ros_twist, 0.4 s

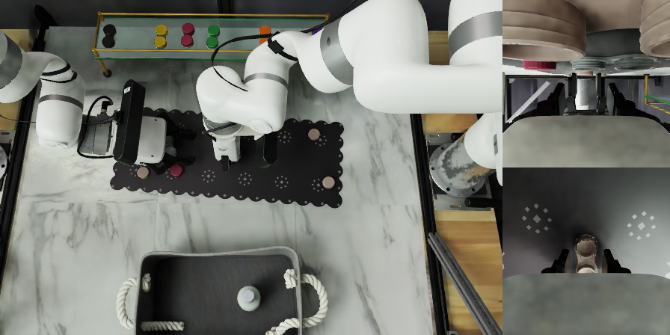R 40 -21 20, 0 0 -100, -100 1 0, 35. L 40 62 40, -1 -94 -34, 100 -1 -1, 52. Camera -340 -81 978, 34 1 -94, 1 -100 -1

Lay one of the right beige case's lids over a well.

right_twist: {linear: {x: -0.014, y: -0.057, z: 0.057}, angular: {x: 0.01, y: 0.00, z: 0.20}}
right_gripper: {position: 0.040}
left_twist: {linear: {x: 0.000, y: 0.000, z: 0.000}, angular: {x: 0.00, y: 0.00, z: 0.00}}
left_gripper: {position: 0.052}
